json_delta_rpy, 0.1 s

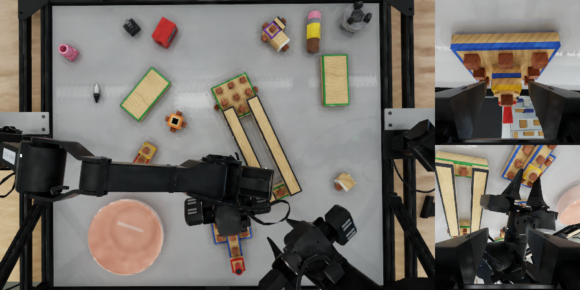R -165 -120 197, 27 44 -85, -63 76 19, 45. L -182 -30 42, -70 -13 -71, 16 -99 2, 47. Camera -5 -6 716, 1 1 -100, -1 -100 -1

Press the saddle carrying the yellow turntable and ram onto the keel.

{"right": {"grip": 0.58}, "left": {"position": {"x": 0.3, "y": 0.2, "z": 0.5}, "rotation": {"roll": -0.2, "pitch": -0.1, "yaw": 0.0}, "grip": 0.03}}
